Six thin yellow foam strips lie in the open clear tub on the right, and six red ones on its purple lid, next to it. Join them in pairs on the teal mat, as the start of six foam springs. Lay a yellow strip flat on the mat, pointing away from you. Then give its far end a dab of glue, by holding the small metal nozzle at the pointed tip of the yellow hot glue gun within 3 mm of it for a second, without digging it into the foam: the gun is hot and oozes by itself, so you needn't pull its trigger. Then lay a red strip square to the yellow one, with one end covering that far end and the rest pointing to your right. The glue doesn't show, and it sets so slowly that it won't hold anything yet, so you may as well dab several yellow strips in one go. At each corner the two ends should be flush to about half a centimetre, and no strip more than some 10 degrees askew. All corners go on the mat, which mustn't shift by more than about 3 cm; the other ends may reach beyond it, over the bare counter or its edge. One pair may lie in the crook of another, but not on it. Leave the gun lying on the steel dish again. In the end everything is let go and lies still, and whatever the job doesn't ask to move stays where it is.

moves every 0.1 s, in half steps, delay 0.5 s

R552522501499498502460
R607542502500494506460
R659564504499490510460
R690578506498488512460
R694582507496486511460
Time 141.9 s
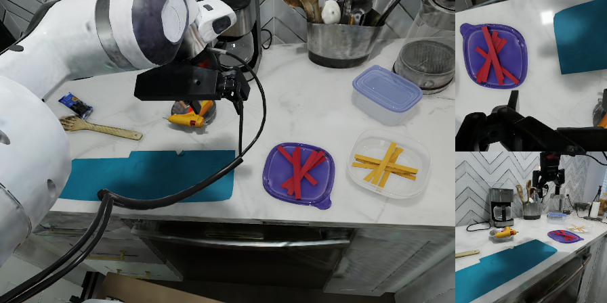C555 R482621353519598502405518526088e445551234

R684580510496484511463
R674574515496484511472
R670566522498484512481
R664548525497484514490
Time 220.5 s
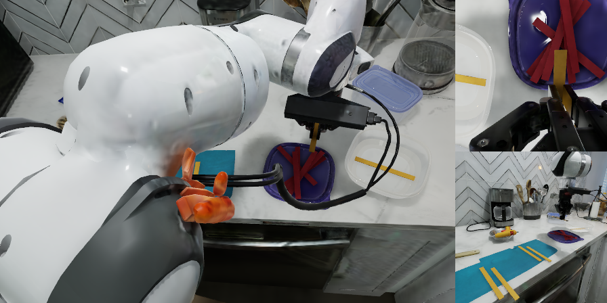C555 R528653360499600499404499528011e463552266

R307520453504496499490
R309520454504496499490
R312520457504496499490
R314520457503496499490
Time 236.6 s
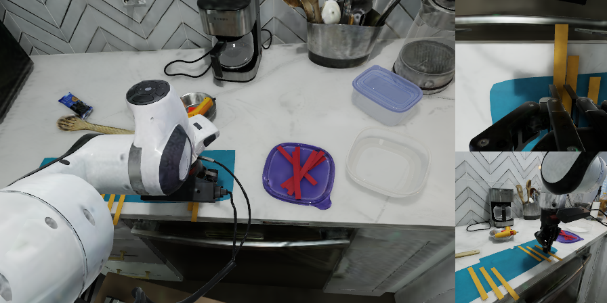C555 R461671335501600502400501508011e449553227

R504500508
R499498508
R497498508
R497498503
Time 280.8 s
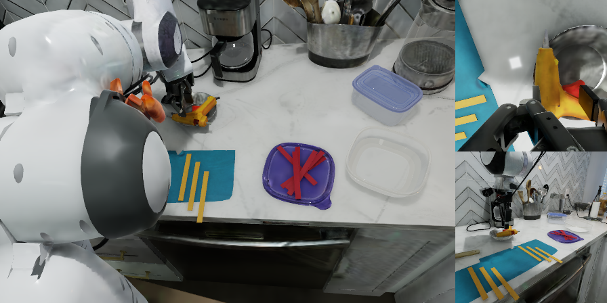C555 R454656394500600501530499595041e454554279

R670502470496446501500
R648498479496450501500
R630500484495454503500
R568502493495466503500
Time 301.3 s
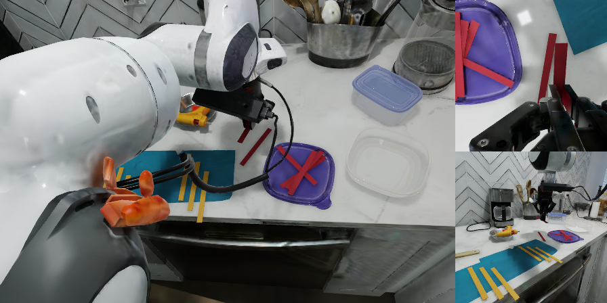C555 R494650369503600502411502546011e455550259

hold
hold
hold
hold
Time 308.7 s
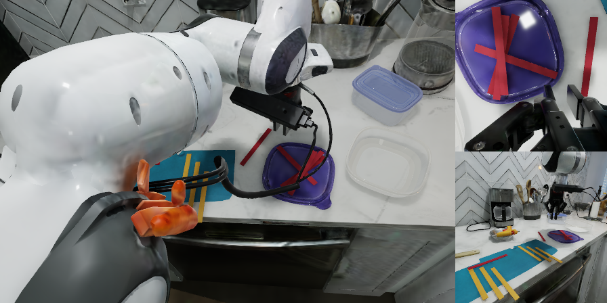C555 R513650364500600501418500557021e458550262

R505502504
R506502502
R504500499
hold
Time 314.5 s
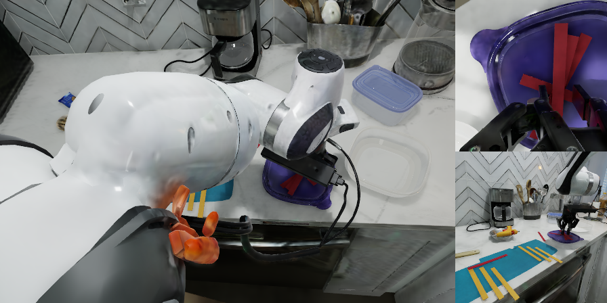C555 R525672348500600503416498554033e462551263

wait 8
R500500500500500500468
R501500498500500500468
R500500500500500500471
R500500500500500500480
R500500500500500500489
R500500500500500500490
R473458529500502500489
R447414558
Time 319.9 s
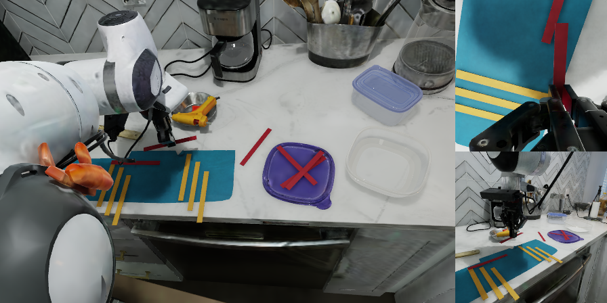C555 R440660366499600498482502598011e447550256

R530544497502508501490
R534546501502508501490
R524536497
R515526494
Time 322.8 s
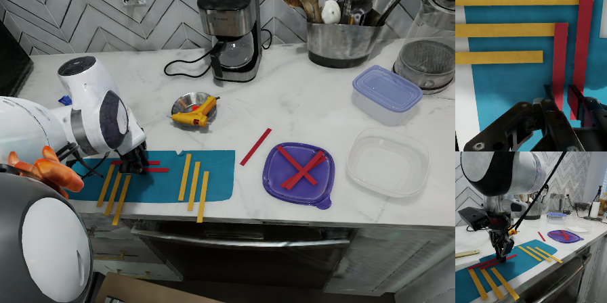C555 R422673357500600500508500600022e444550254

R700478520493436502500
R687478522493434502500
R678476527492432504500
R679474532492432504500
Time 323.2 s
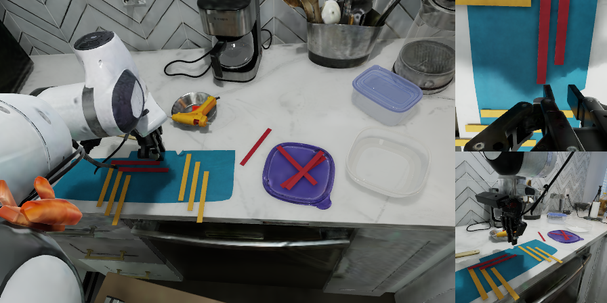C555 R441661360501600502501498600022e445550248

R680474534492434504500
R680476534493436502500
R659482534491440501500
R637486531491444501500
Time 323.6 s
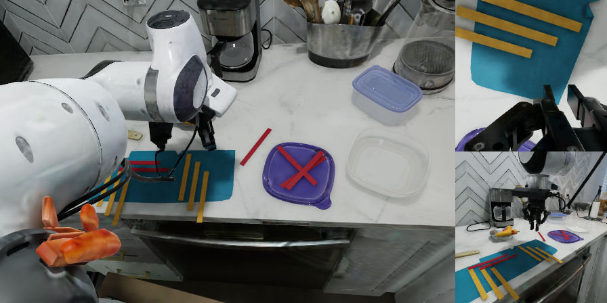C555 R473656362502600503473498596022e449549250

R572496526492460504500
R519502519492472504500
R491504514492484504500
R484502510495488503500
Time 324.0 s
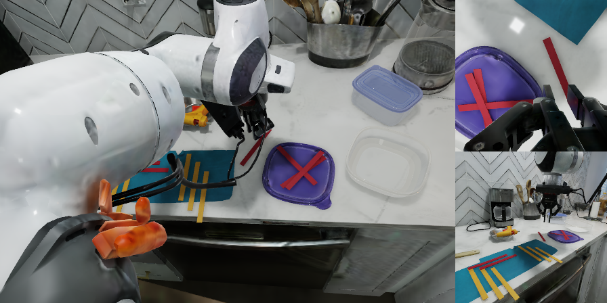C555 R497652364501600503448498586022e454549255

R489498509495490503500
R494498506497492503500
R496498505497492503500
R496498505497494503500
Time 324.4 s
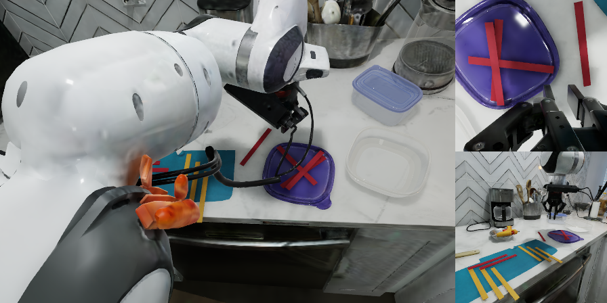C555 R512651366501600502432500573022e459550263

R496498507497494503500
R497500508
R497502508
R498504506
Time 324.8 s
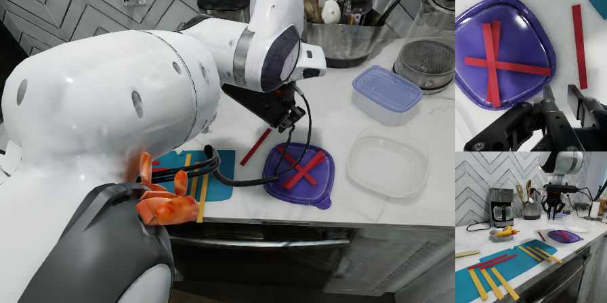C555 R511651367501600501431500572022e459550263

R499504502
hold
hold
hold
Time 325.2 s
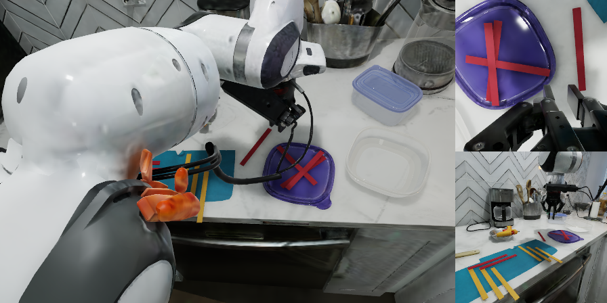C555 R511650367501600500429500570022e459550263

hold
hold
hold
R547524461503500499510
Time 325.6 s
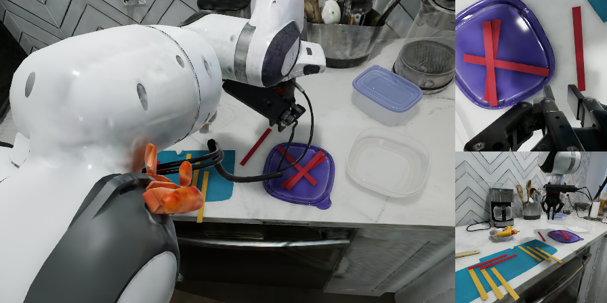C555 R511651368500600499428501570022e459551265

R593550423503500499510
R624578398504500499508
R634596387507500498500
R592592421507500498500
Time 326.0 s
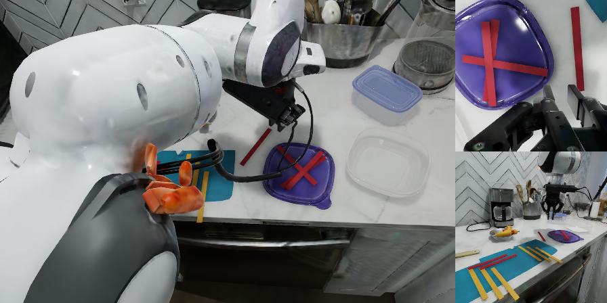C555 R511651368500600500429500570022e460551265

R545578458
R501562498
R479550520
R476544522
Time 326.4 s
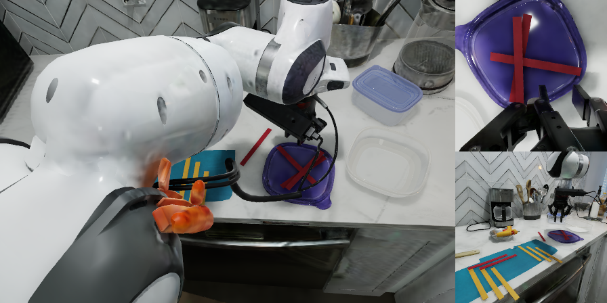C555 R520655360499600499428500570032e461551264

R479542518
R487532513
R492522510
R493514508
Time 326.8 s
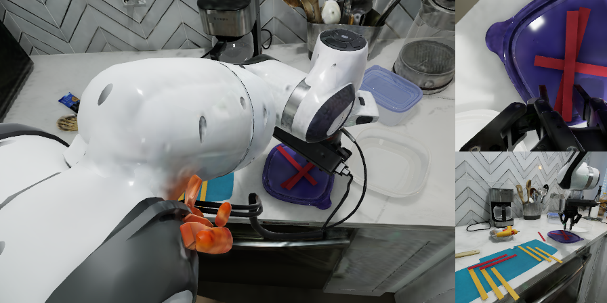C555 R533667349499600500429499570032e464551265

R494508506
R494508506
R494508506
R494508504
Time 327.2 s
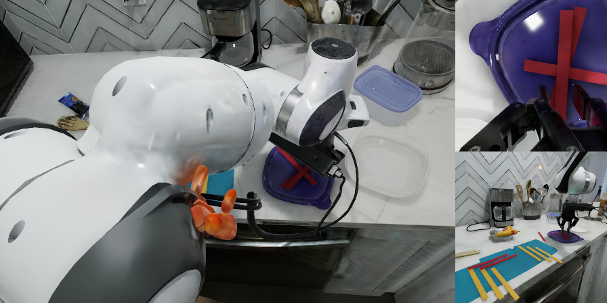C555 R530672351499600501428499569032e465552267

R495506503
hold
hold
hold
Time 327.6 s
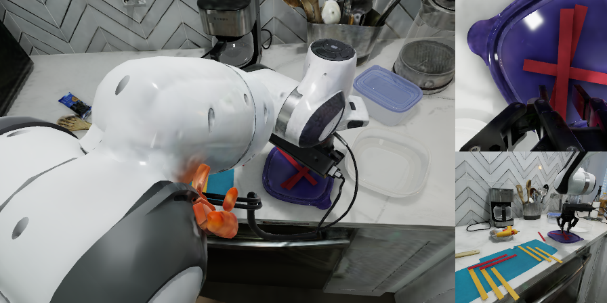C555 R530672352499600501428499569032e465552268

R501496496
R501496496
R501496496
R501496498
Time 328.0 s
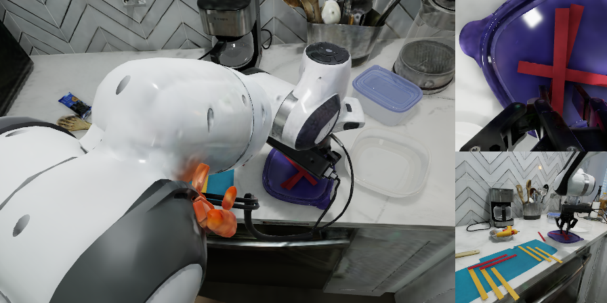C555 R529674353500600502428498570032e465552268

R501496498
hold
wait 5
R499502496498500499468
R499502496498500499468
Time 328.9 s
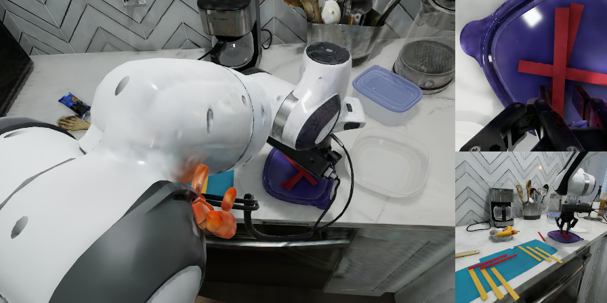C555 R529673353500600503429498570032e465552268

R499500497498500499471
R501500498498500499480
R501498498498500499489
R501498498500500500489
R476450515499500502489
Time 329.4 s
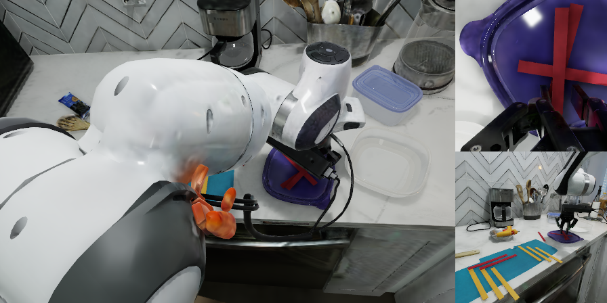C555 R529673353500600503429498570025e465552268

R453400533
R414372562497500501490
R383362586
R383388586
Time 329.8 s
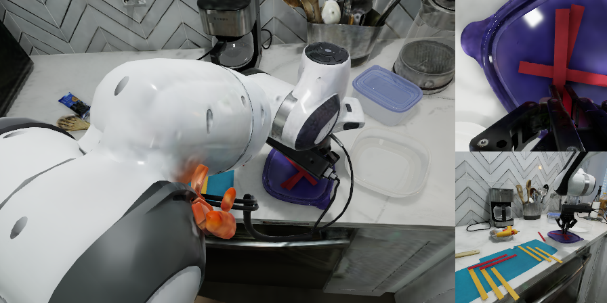C555 R529673352500600502428499570011e465552268

R399420576496500499490
R452466543
R497500516
R518514504
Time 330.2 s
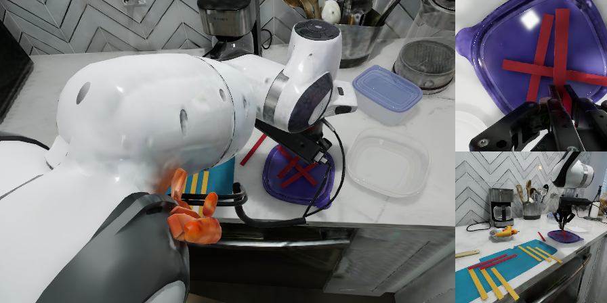C555 R522662357499600502429499570011e462551264

R518514502
R513512504
R510510508
R508510507
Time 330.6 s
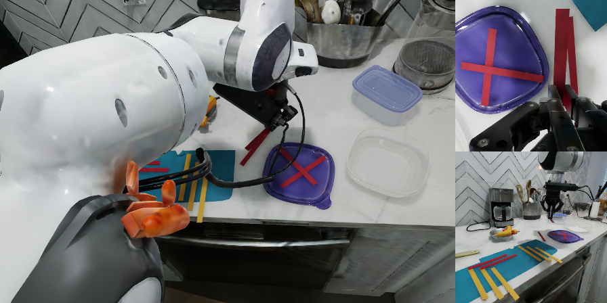C555 R507649366501600502428499570011e457550260

R508510507
R508508509
R507504511
R505500510
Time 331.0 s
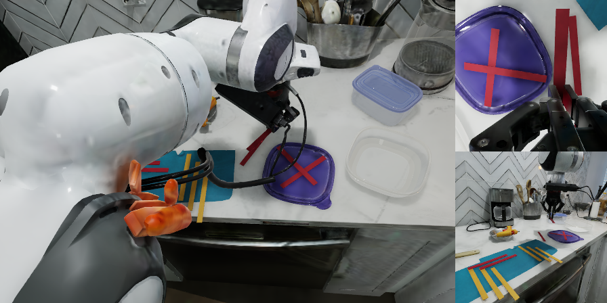C555 R508650365501600501429500571011e458550261

R501498509
R499496504
R497498501
R496498499
R497498497
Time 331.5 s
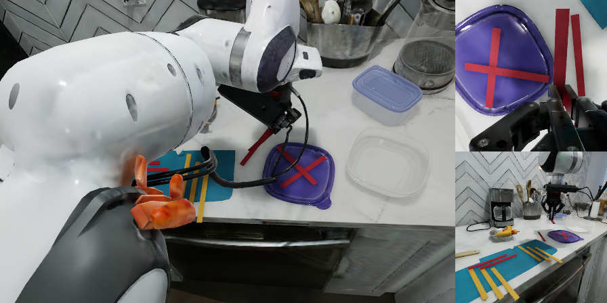C555 R509651366500600500429500571011e458550262

R497498497
hold
hold
hold
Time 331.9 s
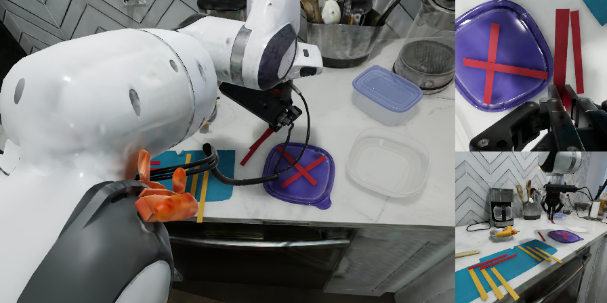C555 R509651367501600500429500570011e459550263

R441508487500514500490
R384518476500528500490
R329528462500546500490
R299532452503558499490
R297532445505566497490
R306532444508568496490
R320532445508570496490
R328534447508570496490
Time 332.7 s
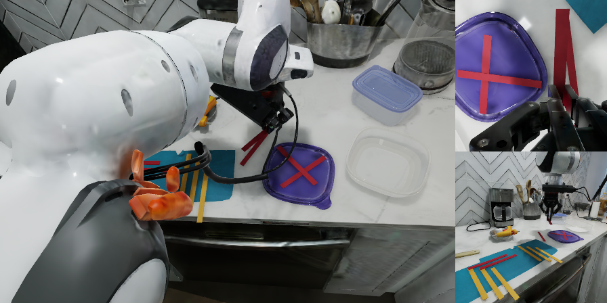C555 R505652366500600499431501573011e458550263

R333536451508570496490
R334536454508570496490
R343538459507566498490
R353540462507562498490
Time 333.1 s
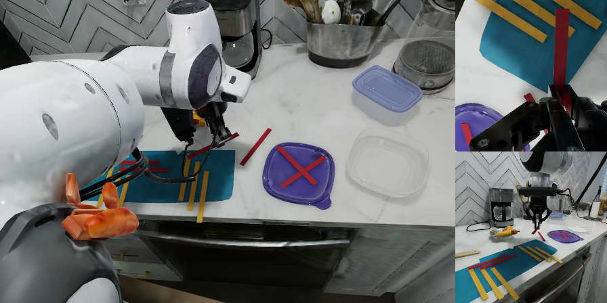C555 R475656362499600496454503589011e450549254

R392540471509540499490
R427540480509520499490
R482542492506510500490
R521542501506508502490
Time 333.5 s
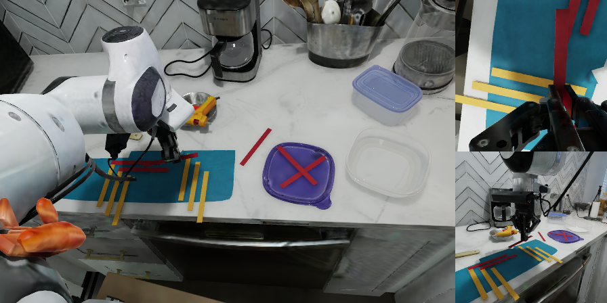C555 R445661354500600496488504599011e444550246

R530542506506506502490
R527544509506506502490
R518534508
R511524506
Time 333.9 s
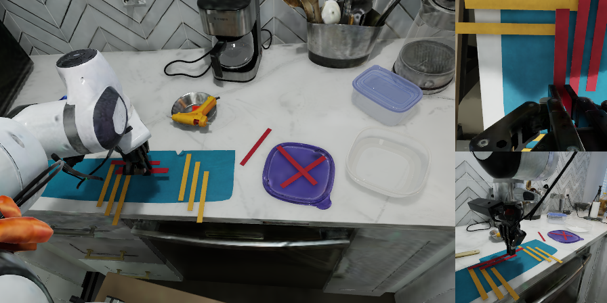C555 R427666350501600497504503600011e441550244

R509514505
R509510505
R509508505
R509508505
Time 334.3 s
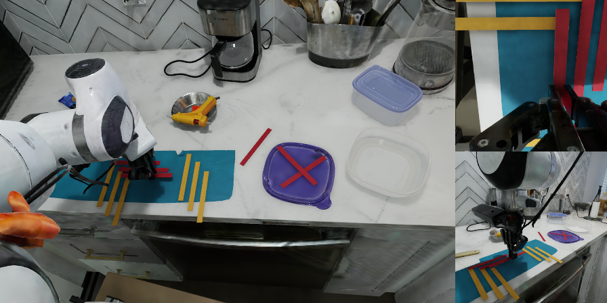C555 R430670350501600498506502600011e441550245

R508508503
R506508500
R503504499
hold
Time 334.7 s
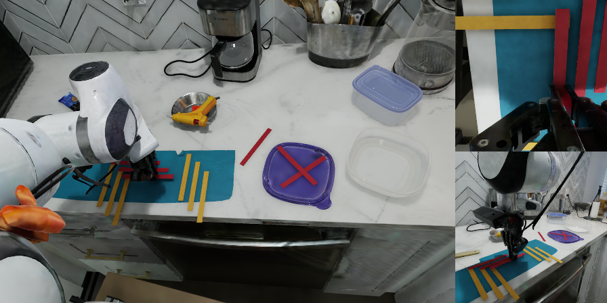C555 R430672350500600498507502600011e441550246

R496500499
hold
hold
hold
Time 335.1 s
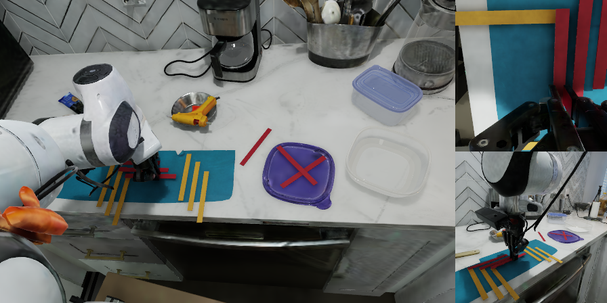C555 R431673351500600500508500600011e442550246

hold
hold
R500500500500500500514
R500500500498500499510
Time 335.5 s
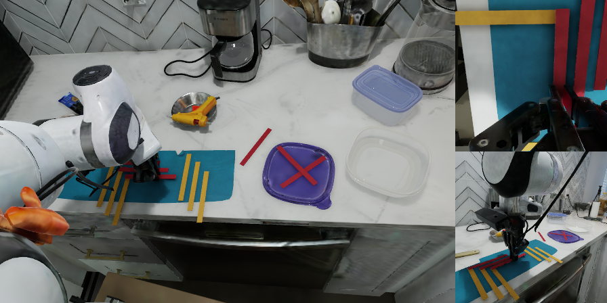C555 R431673350500600500507500600011e442550246

R500500500498500499510
hold
R525454506
R551410513499504502500
R615404528499510502500
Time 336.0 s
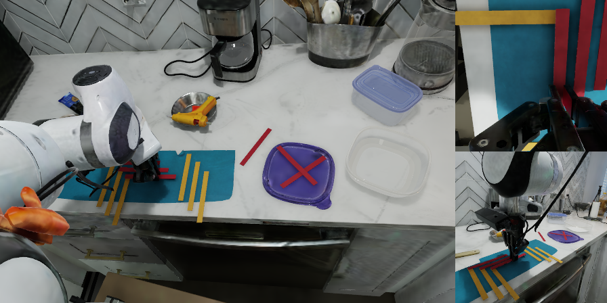C555 R431673350500600500507500600015e442550246

R670412539500516500500
R701444541498528499500
R704470540496538501500
R689480541495544503500
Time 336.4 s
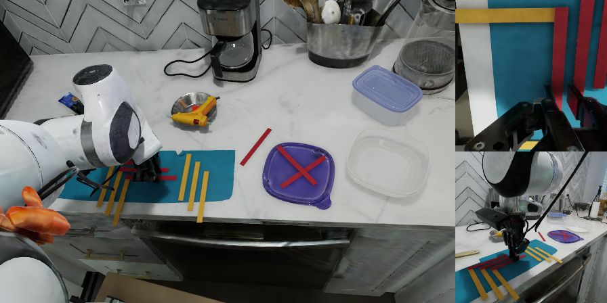C555 R432672351500600500507500600021e442550246

R677482544493544502500
R670478548493544502500
R668476552493546502500
R670474554494548504500
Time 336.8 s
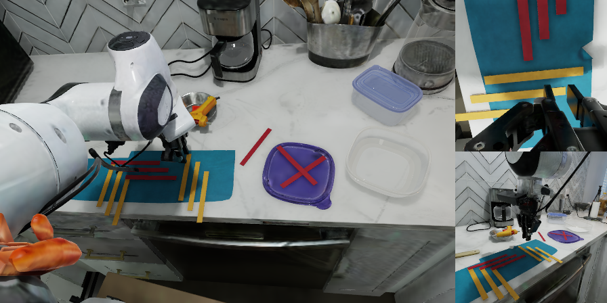C555 R452661356500600502515498599021e443550244

R672474555494548504500
R673474555494548504500
R673472555495548503500
R669472556495548503500
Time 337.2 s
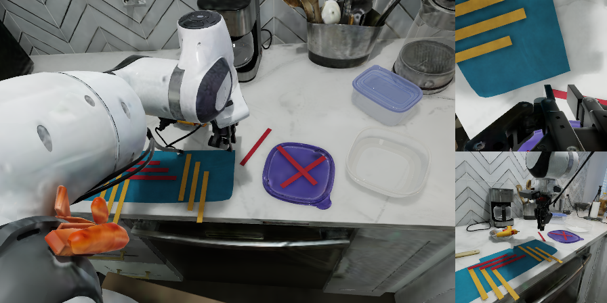C555 R485658362501600502539497592021e449550254

R665472557494548504500
R641476551496544505500
R622478547496540505500
R563484533497528503500
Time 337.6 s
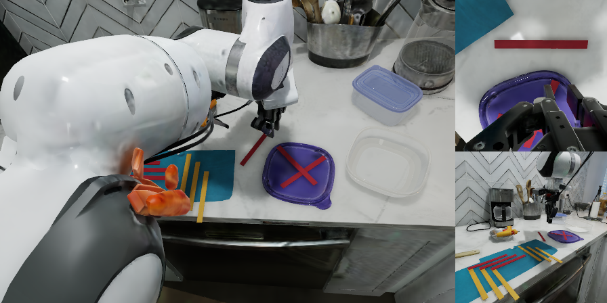C555 R511655368501600502559498581021e458551265

R510488520497518503500
R485488512497510503500
R479484506497506503500
R482482503
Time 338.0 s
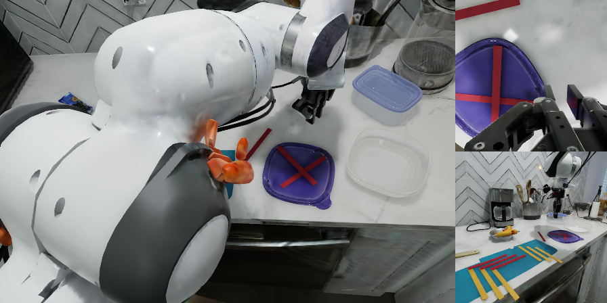C555 R533653373501600501574498567021e468554275

R487482502
R489482501
R489482501
R491484503
